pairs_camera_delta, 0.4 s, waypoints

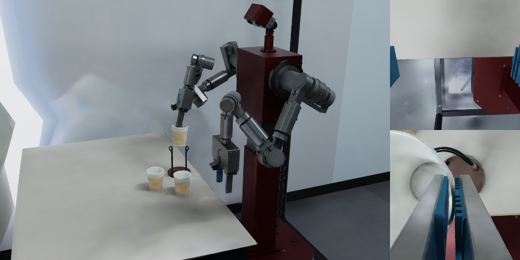R -72 -17 1928, -22 97 6, -22 -10 97, 4. L 105 194 1579, -1 93 37, -33 -35 88, 74. Camera 857, 0 -94 -34

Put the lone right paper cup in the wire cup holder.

R: position x=-6 y=+57 z=+19 rotation rx=+5.2 ry=+0.8 rz=-0.9 grip=-3 | L: rotation rx=+0.0 ry=+0.0 rz=+0.1
